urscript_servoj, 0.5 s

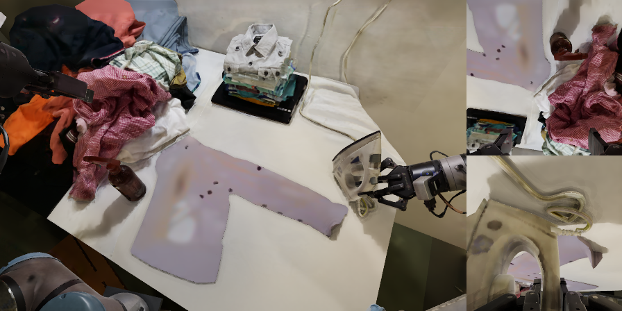R joints 61 -76 123 -91 -46 -154, 422 -215 98, -10 86 -50, -97 -20 -15, 23. L joints 71 -127 111 -102 -80 -14, 371 406 434, 49 0 -87, 3 100 2, 88. Camera 76 -5 762, 51 19 -84, 19 -98 -10
servoj([1.0638, -1.3308, 2.1480, -1.5955, -0.7946, -2.6957]) # right
rq_move(188) # right
servoj([1.2390, -2.2196, 1.9430, -1.7732, -1.4044, -0.2502]) # left
rq_move(0) # left

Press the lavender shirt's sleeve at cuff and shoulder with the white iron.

servoj([1.0636, -1.3248, 2.1502, -1.6040, -0.7941, -2.6971]) # right
rq_move(243) # right
